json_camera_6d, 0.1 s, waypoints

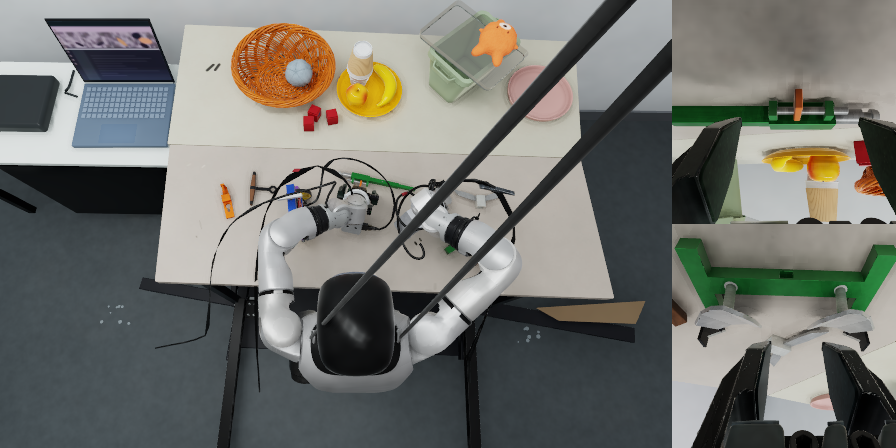R 250 -29 1012, 43 3 90, -50 -82 27, 31. L 61 -87 1092, 12 -36 93, -98 -22 4, 68. Camera 1046, 1 -31 -95
{"right": {"position": [0.250, -0.029, 1.012], "rotation": [-0.752, 0.569, 0.334, -0.503, -0.822, 0.267], "gripper": 0.031}, "left": {"position": [0.061, -0.087, 1.092], "rotation": [-0.186, 0.907, 0.377, -0.975, -0.217, 0.040], "gripper": 0.068}}

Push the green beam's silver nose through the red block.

{"right": {"position": [0.250, -0.029, 1.012], "rotation": [-0.753, 0.568, 0.334, -0.500, -0.822, 0.271], "gripper": 0.032}, "left": {"position": [0.060, -0.091, 1.098], "rotation": [-0.199, 0.906, 0.374, -0.973, -0.229, 0.037], "gripper": 0.021}}
